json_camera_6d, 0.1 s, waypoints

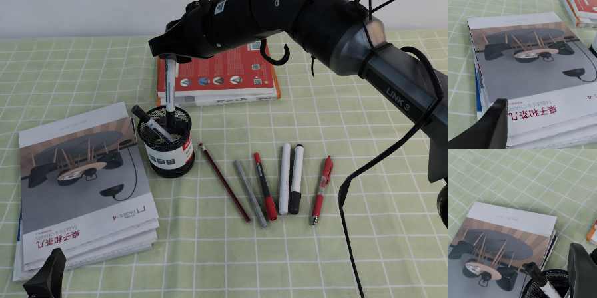R -79 -146 540, -65 2 76, 70 -36 61, 14. L -244 134 434, 4 -51 86, 99 -10 -11, 100. Camera 558, -3 -62 -78
{"right": {"position": [-0.079, -0.146, 0.540], "rotation": [-0.289, -0.932, -0.221, 0.704, -0.363, 0.611], "gripper": 0.014}, "left": {"position": [-0.244, 0.134, 0.434], "rotation": [-0.138, -0.855, -0.500, 0.990, -0.098, -0.106], "gripper": 0.100}}

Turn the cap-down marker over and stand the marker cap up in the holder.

{"right": {"position": [-0.074, -0.164, 0.512], "rotation": [-0.156, -0.966, -0.208, 0.747, -0.253, 0.615], "gripper": 0.010}, "left": {"position": [-0.224, 0.090, 0.429], "rotation": [-0.336, -0.850, -0.405, 0.933, -0.242, -0.266], "gripper": 0.095}}
